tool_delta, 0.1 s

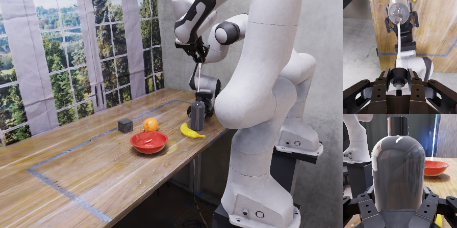R 130 500 1257, -33 5 -94, -94 0 33, 65. L 130 209 1259, 29 82 50, -85 -1 52, 28. Camera 569, 0 36 93, 100 0 0

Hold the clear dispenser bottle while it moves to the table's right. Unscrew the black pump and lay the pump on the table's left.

R500500500500500500460 L513506494501499503472
